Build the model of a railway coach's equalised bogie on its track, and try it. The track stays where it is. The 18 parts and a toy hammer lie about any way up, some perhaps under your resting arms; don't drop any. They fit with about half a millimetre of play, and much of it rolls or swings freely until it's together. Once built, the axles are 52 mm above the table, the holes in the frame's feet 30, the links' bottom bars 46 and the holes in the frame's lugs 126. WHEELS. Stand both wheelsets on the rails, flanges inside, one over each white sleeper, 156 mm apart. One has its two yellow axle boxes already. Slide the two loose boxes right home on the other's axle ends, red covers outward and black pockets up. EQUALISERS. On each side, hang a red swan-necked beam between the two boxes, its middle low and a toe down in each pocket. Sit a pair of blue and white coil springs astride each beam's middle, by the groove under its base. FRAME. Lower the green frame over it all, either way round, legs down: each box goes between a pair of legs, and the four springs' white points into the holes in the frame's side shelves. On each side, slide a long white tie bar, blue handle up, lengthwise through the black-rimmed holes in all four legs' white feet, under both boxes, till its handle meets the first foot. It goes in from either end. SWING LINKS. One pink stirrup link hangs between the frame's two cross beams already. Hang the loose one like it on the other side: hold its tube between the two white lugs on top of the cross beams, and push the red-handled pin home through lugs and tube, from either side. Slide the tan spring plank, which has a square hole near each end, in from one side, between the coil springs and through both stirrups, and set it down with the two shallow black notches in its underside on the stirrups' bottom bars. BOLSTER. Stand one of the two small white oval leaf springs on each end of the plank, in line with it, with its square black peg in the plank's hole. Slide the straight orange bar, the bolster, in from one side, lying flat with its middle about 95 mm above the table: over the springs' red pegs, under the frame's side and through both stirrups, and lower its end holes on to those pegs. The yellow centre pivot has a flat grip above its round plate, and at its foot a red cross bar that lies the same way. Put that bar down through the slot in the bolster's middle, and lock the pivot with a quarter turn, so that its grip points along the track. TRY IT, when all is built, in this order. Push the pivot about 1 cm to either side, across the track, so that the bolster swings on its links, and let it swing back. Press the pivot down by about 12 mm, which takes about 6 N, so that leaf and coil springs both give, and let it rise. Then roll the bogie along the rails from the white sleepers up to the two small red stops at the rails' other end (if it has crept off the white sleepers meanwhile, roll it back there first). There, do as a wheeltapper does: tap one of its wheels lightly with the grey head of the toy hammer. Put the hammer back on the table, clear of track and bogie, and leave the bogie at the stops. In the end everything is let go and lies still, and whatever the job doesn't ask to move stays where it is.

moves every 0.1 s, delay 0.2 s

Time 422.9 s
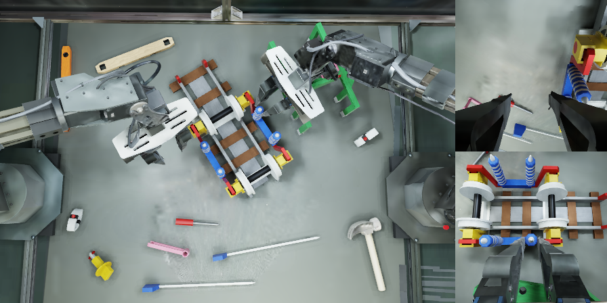C583 R525684295456587475448498585016 L481681271510597477415496447036

R503505500
R503506499
R504506500
R503503501
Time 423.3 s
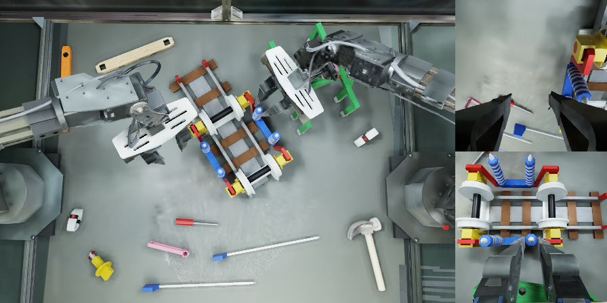C583 R525685295457587475448498585016 L481681271510597477415496447036

R502503501
R501503501
R502503501
R502504501
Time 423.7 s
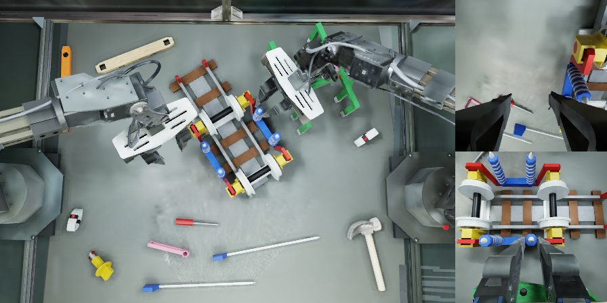C583 R525686295457587475448498585016 L481681271510597477415496447036

R502503501
R502503501
R501503501
R501504501
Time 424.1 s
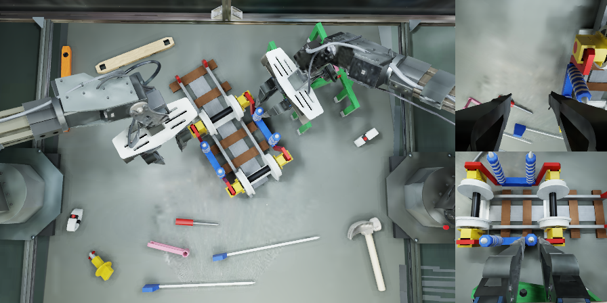C583 R525686295456586475448499585016 L481681271510597477415496447036

R502505501
R501504500
R501503500
R501502500
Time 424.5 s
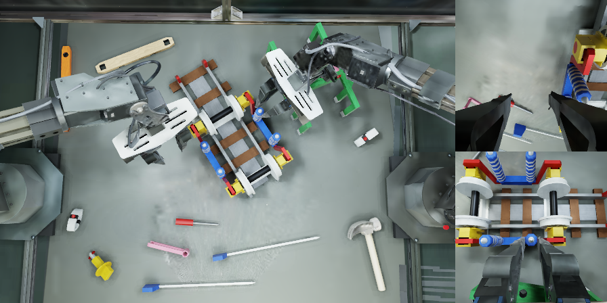C583 R525687295457587475448499585016 L481681271510597477415496447036

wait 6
R500500500499501500514 L501490501
R501501501500501500513 L503479502
R500500500500501500510 L503466502
L501458502
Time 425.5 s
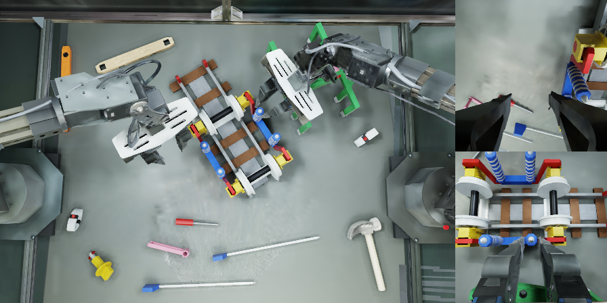C583 R525688295457587475448499586027 L481677271509597476415495447036

L499464501
R499489502501500501500 L498467500
R497479505502500503500 L497466500500499500500
R500468507503500504500 L497469501
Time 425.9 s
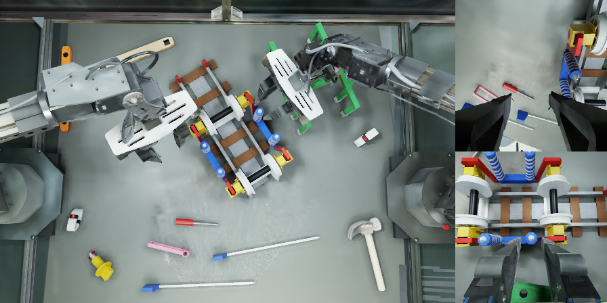C583 R526688295457587475448500586027 L481666271509597476415495448036

R503460509504501504500 L498476501
R514462512504502503500 L500486502
R522465514504502504500 L500491501
R528474520504504503500 L500494501
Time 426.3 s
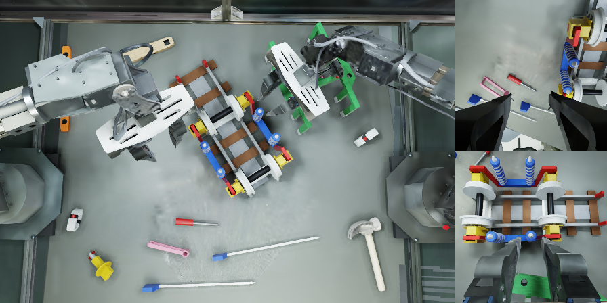C583 R529678297455586477449496586027 L480660271508597476415494448036

R532484523504505503500 L500495502
R526491519503504502500 L500496502
R526498519502504501500 L501496501
R526503518500504500500 L501497501
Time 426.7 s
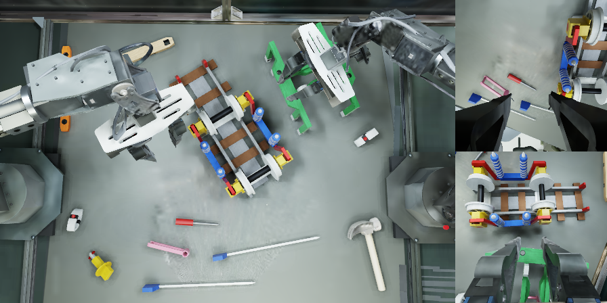C583 R538673304452586482454492589027 L480659271508597476415494448036

R526505519500505500500 L500498501
R517502512500503500500
R512505507500502500500
R509508505499501499500
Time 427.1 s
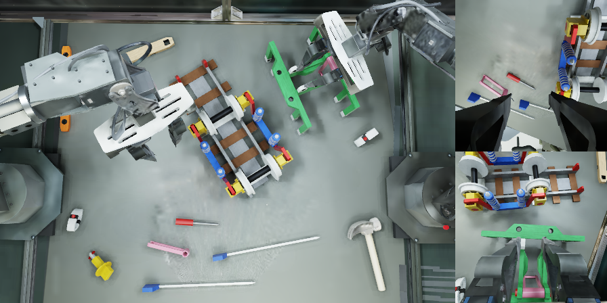C583 R547676311452586485459493591027 L481659271509597476415495447036

R509510507
R508510507498502499500
R506509505
R505508504
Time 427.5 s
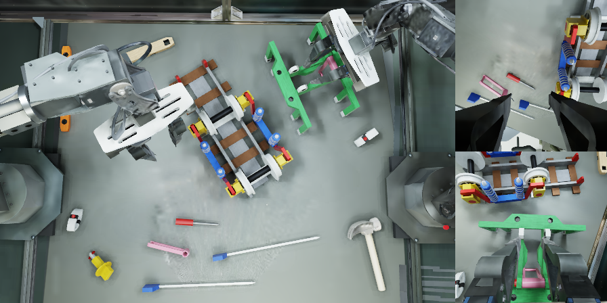C583 R550679313452586484460495592027 L481659271509597476415495447036

R503506502
R503504502
R503504502499501500500
R503505503
